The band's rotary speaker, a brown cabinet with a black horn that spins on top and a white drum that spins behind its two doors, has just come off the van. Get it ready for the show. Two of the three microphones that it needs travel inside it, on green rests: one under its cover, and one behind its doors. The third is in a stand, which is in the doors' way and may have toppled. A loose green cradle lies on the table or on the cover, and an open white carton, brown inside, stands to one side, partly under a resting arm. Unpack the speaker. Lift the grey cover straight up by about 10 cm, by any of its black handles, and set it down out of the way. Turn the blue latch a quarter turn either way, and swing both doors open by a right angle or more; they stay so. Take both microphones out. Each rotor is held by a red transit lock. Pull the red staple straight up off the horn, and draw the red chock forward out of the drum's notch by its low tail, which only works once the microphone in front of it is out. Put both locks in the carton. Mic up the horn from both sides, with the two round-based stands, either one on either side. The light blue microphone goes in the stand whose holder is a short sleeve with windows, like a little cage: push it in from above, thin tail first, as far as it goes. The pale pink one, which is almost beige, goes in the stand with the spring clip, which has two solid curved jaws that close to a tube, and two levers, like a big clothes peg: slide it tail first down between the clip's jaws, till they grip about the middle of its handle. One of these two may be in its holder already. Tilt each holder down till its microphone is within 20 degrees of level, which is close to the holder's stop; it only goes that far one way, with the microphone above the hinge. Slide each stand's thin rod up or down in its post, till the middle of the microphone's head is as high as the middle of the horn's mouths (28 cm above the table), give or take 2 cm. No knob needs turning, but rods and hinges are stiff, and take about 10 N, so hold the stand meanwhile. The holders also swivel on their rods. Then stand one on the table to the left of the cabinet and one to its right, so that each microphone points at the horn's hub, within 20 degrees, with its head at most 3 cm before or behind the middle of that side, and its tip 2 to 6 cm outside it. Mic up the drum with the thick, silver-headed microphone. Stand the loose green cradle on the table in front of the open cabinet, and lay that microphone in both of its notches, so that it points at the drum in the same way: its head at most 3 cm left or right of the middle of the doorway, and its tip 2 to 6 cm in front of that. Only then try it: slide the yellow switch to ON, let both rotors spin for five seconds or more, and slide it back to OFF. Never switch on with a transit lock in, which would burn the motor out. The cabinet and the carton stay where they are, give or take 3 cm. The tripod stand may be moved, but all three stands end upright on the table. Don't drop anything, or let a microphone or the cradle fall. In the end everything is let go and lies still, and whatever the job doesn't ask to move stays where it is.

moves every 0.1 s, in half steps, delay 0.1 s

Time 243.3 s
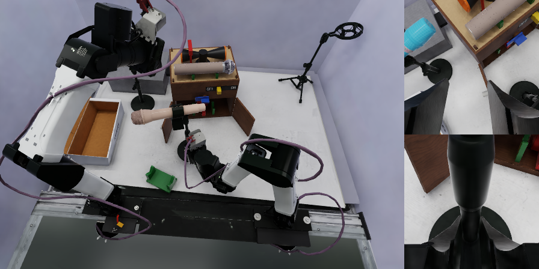C557 R490696364455517588589496546017 L467614387539549578584515448042

R464360507524496548490 L501482507512488491500
R464360507524496548490 L501484507512488491500
R464360507524496548490 L500482504509488492500
R464364507524496548490 L499480511516478484500
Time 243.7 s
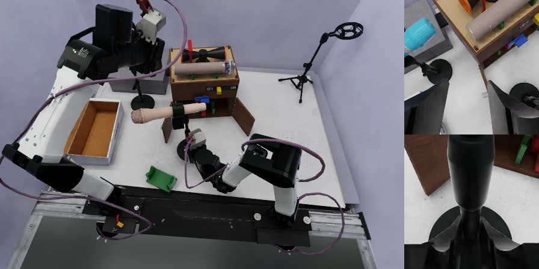C557 R489695364455516588589497546017 L467614388538548579585514450042

R464368507522496547490 L497480517522468478500
R464370507522496547490 L498480515522470478500
R464370507523496545490 L495474520525464473500
R464370507523496545490 L495468525529458468500
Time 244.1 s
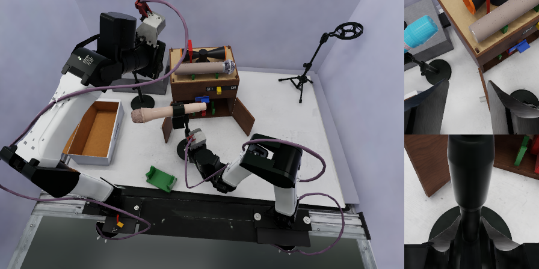C557 R489695364455516588589497546017 L467616388534545582589513456042

R464370507522496547490 L495474520526464471500
R464370507522496547490 L494474519526464471500
R464370507522496547490 L490468522527462469500
R465370505523496545490 L491470516524468474500
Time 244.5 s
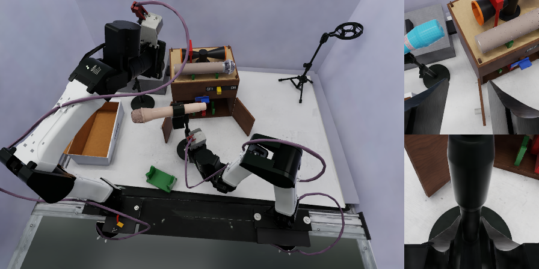C557 R489695364455516588589497546017 L467616390527536589595508468042

R465370505523496545490 L494470510518476480500
R467374506521496544490 L492470507516484484500
R467384509520496541490 L494472503514488487500
R468390507520498541490 L495478502510490490500
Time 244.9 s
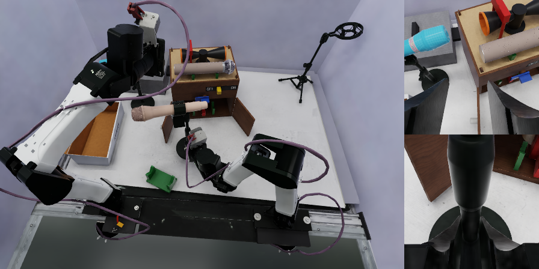C557 R489692364455514588589499546017 L467615393520529593597503478042

R468392507519496540490 L494480499509490492500
R467392506519496540490 L494484499508490491500
R468392507519498540490 L494484499508490491500
R467392506519496540490 L497484498508492491500
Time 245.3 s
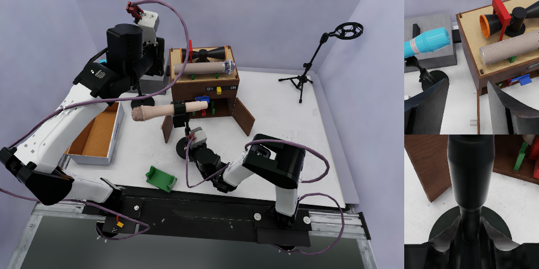C557 R489692364455513588589499546017 L467615393520528594598503478042

R468392507519496540490 L497484498509492492500
R468392507519498540490 L497484498508492493500
R468392507519496540490 L497484498508492493500
R468392507519496540490 L497484498507492492500
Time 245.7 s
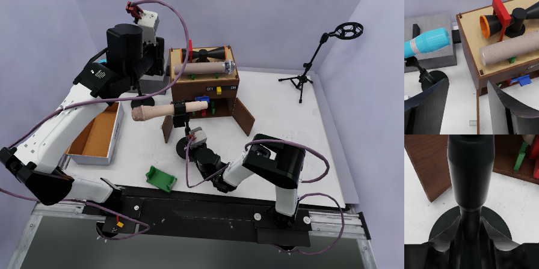C557 R489692364455513588589499546017 L467615393520528594598503479042

R468392507519496540490 L497484498507492492500
R467392506519496540490 L497484498507492492500
R467392506519496540490 L497484498507492492500
R468396507520496539490 L497484498507492492500
R471402507518498538490 L497484498507492492500
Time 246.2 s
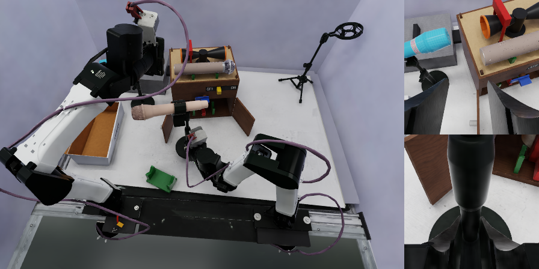C557 R489690364455512588589500546017 L467615393519528594598503479042

R474408506517498535490 L497484498507494492500
R474410506517498535490 L497486498506496494500
R474412506517498535490 L497490498505498496500
R474412506517498535490
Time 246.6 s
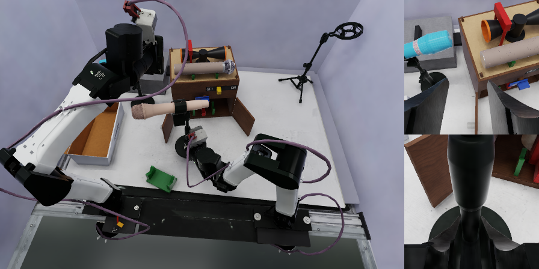C557 R489689364454511588589501546017 L466613393518525595598501481042

R474412506517498535490
R474414506516498532490 L500504500
R474414506516498532490 L500504500
R474416506516498532490 L500504500
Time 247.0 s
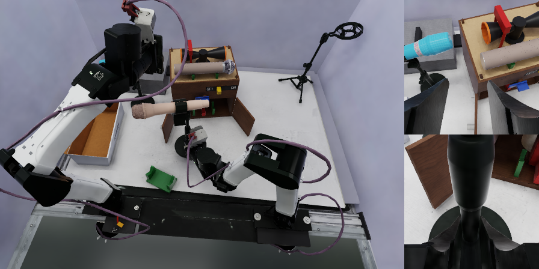C557 R488689364454510588589501546017 L466612393518524595598500482042

R495414502516490529490
R515412497514486528490
R542410491514476524490
R566418484513470519490
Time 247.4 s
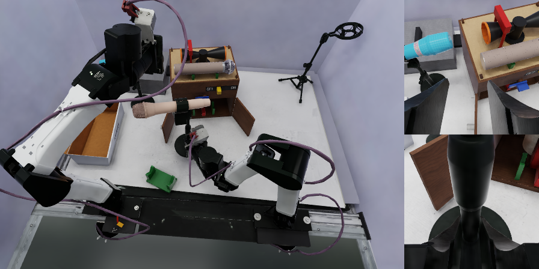C557 R490686364452509587588503548017 L466612393518524595598500482042

R555434483512470516490
R549444477513466510490
R543450472513460505490
R535458467511460504490
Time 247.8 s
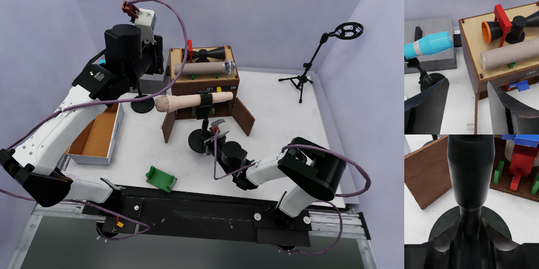C557 R504680365447507585585506552017 L466612393518524595598500482042

R543452469514460503490
R545448473519460504490
R537454471518462501490
R543458472519464499490
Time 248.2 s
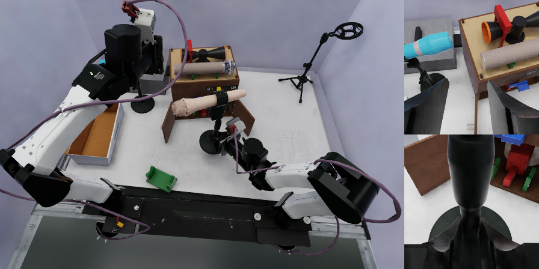C557 R516677363439508579579505561017 L466612393518524595598500482042

R543462472518464496490
R533470470518464496490
R543480473515468494490
R544490474512470491490
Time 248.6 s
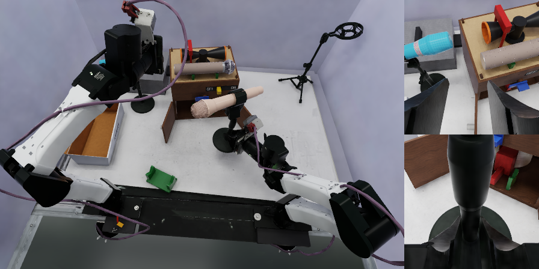C557 R528673363434506575575503566017 L466612393518524595598500482042

R536496472510468490490
R543500476509472492490
R545504477508472491490
R534506476507474492490
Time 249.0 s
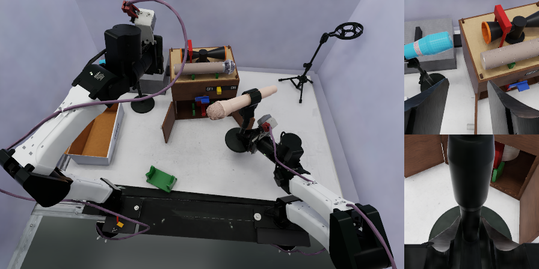C557 R538673363433508574574500567017 L466612393518524595598500482042

R541504477507478492490
R543504481508478493490
R531502481507478495490
R542504487507482495490
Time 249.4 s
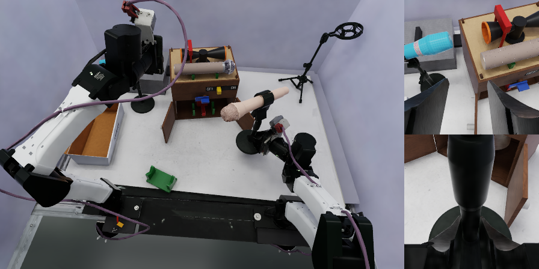C557 R551676362434511574574500567017 L466612393518524595598500482042

R545506489505482496490
R532506488505480496490
R543502497504484497490
R547494501506482497490
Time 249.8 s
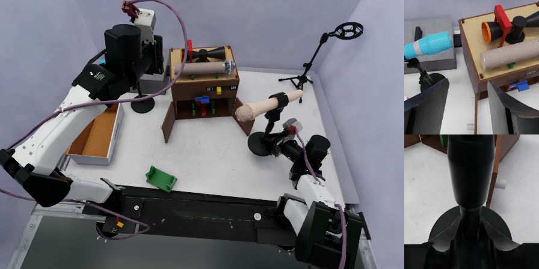C557 R561678362437513577577500564017 L466612393518524595598500482042

R533486503508478498490
R544484516510484499490
R543484522510484499490
R530486519509480500490
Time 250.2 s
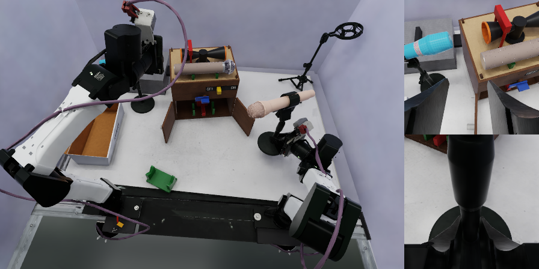C557 R571680364441515579580500560017 L466612393518524595598500482042

R537486537512486500490
R533486548513488498490
R524486550513488501490
R521482565514492499490
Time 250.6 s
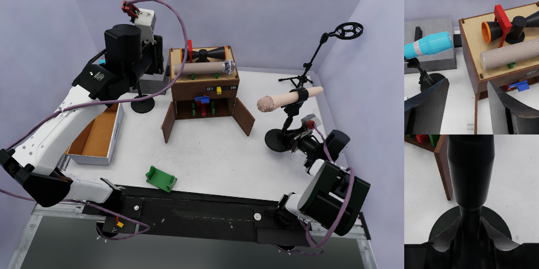C557 R580682370444516581582502557017 L466612393518524595598500482042

R520476578517496498490
R521474585518500496490
R513474595515502497490
R507474598515502497490
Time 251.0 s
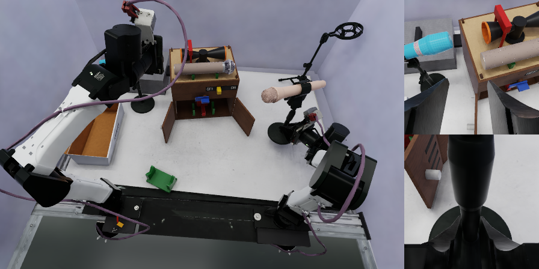C557 R585683378446515583584501555017 L466612393518524595598500482042

R502474598515502497490
R502476602517504498490
R502478602517506498490
R501476599517506498490
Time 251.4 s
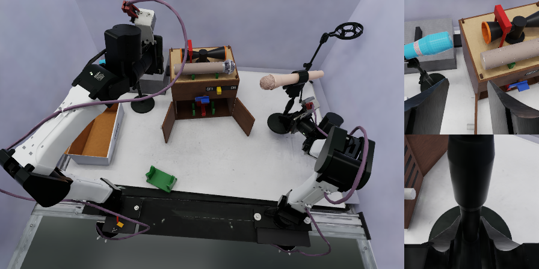C557 R587683393451514586587500550017 L466612393518524595598500482042

R501472604517508498490
R502468607520508497490
R504468603520508497490
R503468605520508497490
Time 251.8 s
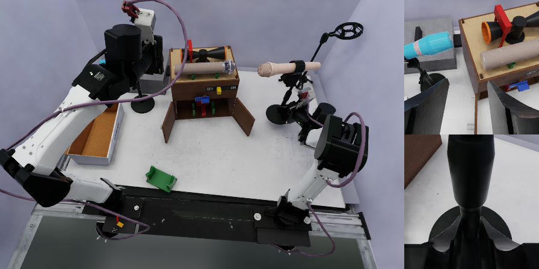C557 R588684406456514589590500544017 L466612393518524595598500482042

R503468605520508497490
R499466603520508497490
R498466605520508497490
R498468605519508499490
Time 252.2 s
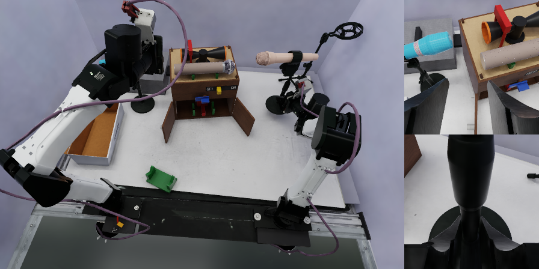C557 R590685419462513592592499538017 L466612393518524595598500482042

R497470599517506498490
R498472602516508500490
R497472604516508500490
R494470596516506500490
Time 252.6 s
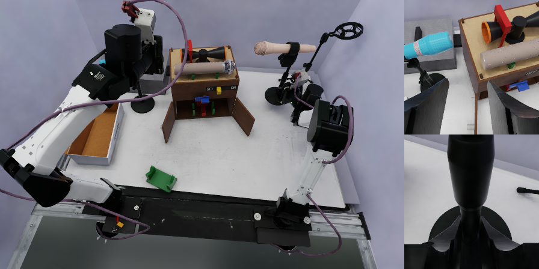C557 R591685434468511594595498532017 L466612393518524595598500482042

R492498576511504501490
R488524553505502503490
R488546534503500504490
R485552522503496504490
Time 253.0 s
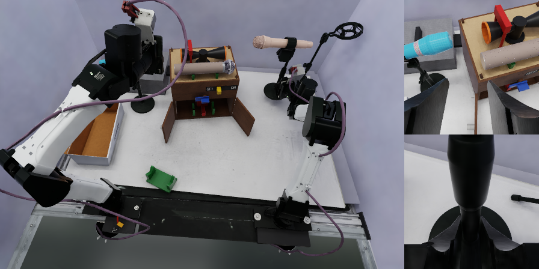C557 R592689443473513595596499527017 L466612393518524595598500482042

R483528518506494501490
R481508517512492500490
R481494517516492500490
R481498517516492500490
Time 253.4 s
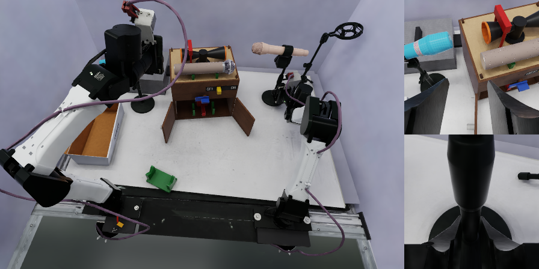C557 R592699443475519595597503525017 L466612393518524595598500482042

R480506516514492499490
R479514513512492500490
R478520511509492500490
R478524511506492501490
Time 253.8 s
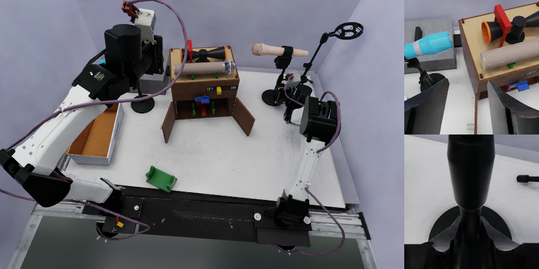C557 R593699443475516595597501525017 L466612393518524595598500482042

R477528508503492502490
R477534503499492502490
R474538501498492503490
R475542500495492504490
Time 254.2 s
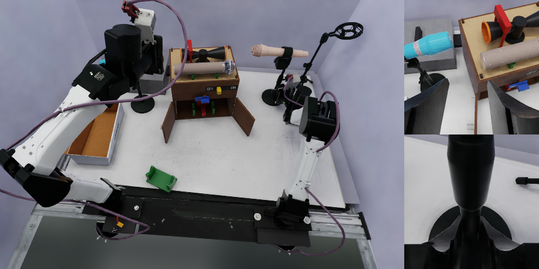C557 R593700444475514596597500525017 L466612393518524595598500482042

R475542500495492504490
R475542500495492504490
R475542500495492504490
R475540500495492504490
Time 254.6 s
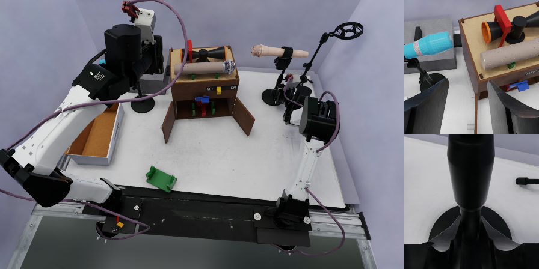C557 R593700444475514596597500525017 L466612393518524595598500482042

R475540500495492504490
R475542500494492503490
R475540500494492503490
R475540500494492503490
R475542500494492503490
R475542500494492503490
R475542500494492503490
R475542500494492503490
R475540500495492504490
R476540498493492505490
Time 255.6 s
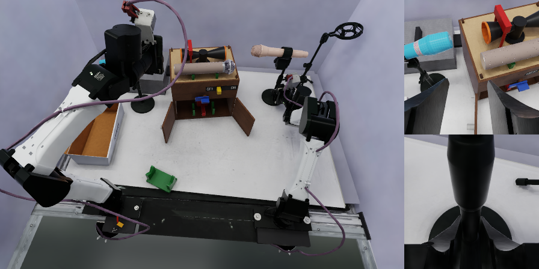C557 R593700444475514596597499525017 L466612393518524595598500482042

R479540493493492505490
R482540492491494504490
R483540490491494504490
R483540490489494503490
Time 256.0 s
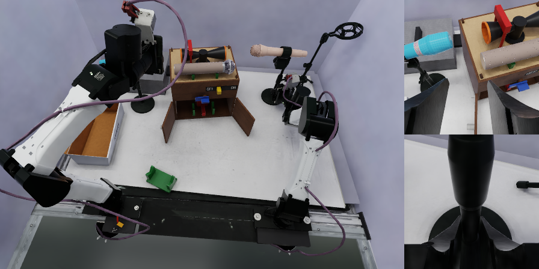C557 R592700445475512596597499526017 L466612393518524595598500482042

R483540490489494503490
R483540490489494503490
R483540490489494503490
R483540490489494503490
R483540490489494503490
R483540490489494503490
R484538491489494503490
R485538489489496503490
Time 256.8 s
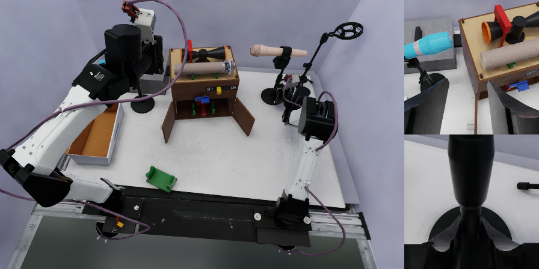C557 R592700445474511596597499526017 L466612393518524595598500482042

R485538489486496504490
R486538488486496504490
R488538489486496504490
R496488500497498501490
R504436509508500498490
R501398514521502496490
R496360519531502494490
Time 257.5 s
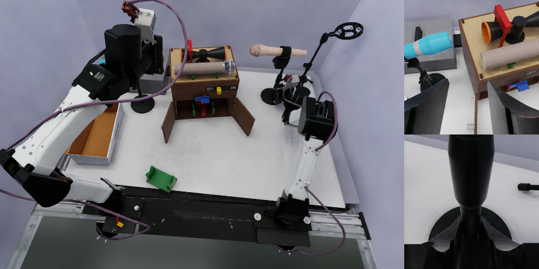C557 R592700446474511596596499527017 L466612393518524595598500482042

R490362517531502494490
R484364516531502494490
R484366516531502494490
R486366513532502495490
